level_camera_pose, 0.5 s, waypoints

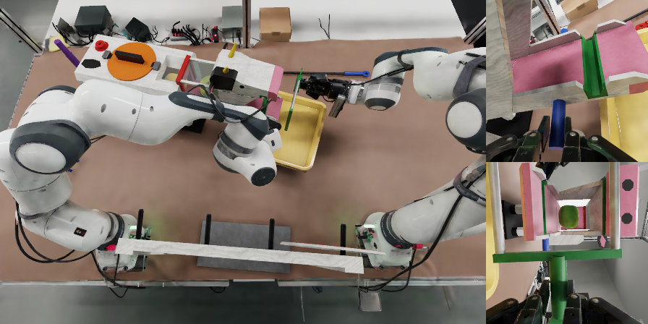R 208 781 620, -97 1 25, -1 -100 0, 20. L 0 823 467, -12 61 79, 89 42 -19, 17. Camera 1040, -2 94 35, 100 2 0
R552695405403501525499400500020 L500706367488561579589542481017

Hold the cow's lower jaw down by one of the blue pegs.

R552695405403501525499400500000 L497718368479561577582553480000
